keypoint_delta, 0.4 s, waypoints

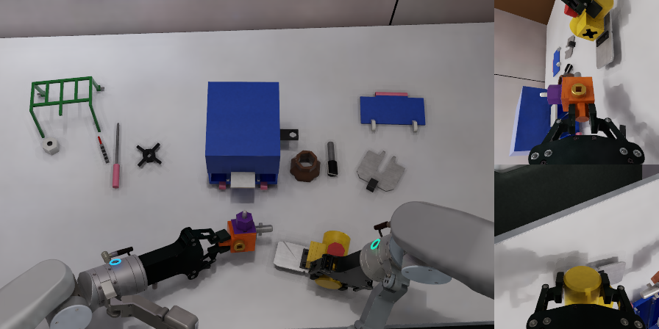R 131 987 295, -37 92 10, -90 -38 22, 44. L -42 969 348, 86 26 44, -5 90 -43, 16. Camera 1039, 0 89 45, 100 0 0

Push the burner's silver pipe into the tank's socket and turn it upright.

R516507518458484490536517461 L536517481516479472511515468
